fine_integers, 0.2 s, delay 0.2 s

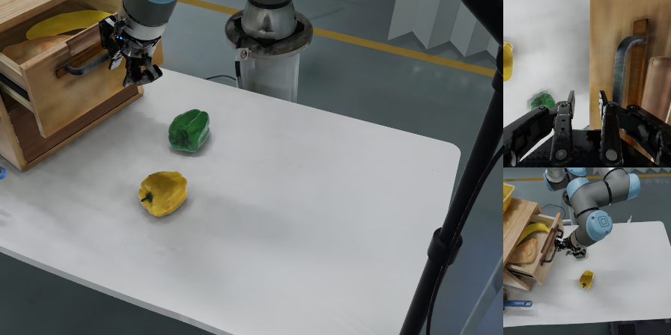R 548 245 252, 9 -49 -87, 17 -85 50, 36. Camera 895 1075 929, -42 -54 -73, -79 61 0
54836,24550,25165,26076,2521,543,3560

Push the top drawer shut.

55549,21317,25409,26065,2499,599,3598
